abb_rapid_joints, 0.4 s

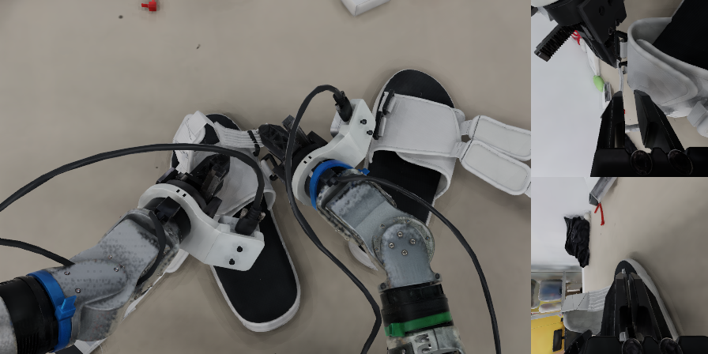R joints -49 1 -9 28 75 33 -26, 440 -2 55, 79 47 -40, -18 -45 -88, 3. L joints -92 57 -107 -11 -4 25 3, 388 51 80, 74 -45 -49, -31 42 -86, 11. Camera 83 28 661, 45 -4 -89, -8 -100 0
T_ROB_R: MoveAbsJ [-48.9,1.0,-9.2,27.6,75.3,33.4,-26.1], vmax, fine, tool0;
T_ROB_R: g_MoveTo 2.7;
T_ROB_L: MoveAbsJ [-92.4,57.1,-107.2,-10.9,-4.1,24.9,2.9], vmax, fine, tool0;
T_ROB_L: g_MoveTo 10.7;

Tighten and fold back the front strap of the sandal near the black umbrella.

T_ROB_R: MoveAbsJ [-47.9,0.9,-8.9,27.9,74.9,33.6,-26.6], vmax, fine, tool0;
T_ROB_R: g_MoveTo 0.0;
T_ROB_L: MoveAbsJ [-86.8,67.6,-97.6,-26.8,-22.2,29.3,9.2], vmax, fine, tool0;
T_ROB_L: g_MoveTo 17.2;
